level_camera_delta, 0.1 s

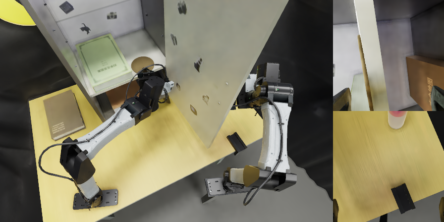R 297 669 425, -5 89 45, 100 2 7, 98. L -99 653 543, -17 28 94, 2 96 -28, 77. Camera 971, -1 87 50, 100 2 0

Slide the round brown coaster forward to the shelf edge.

L493505534497501499499
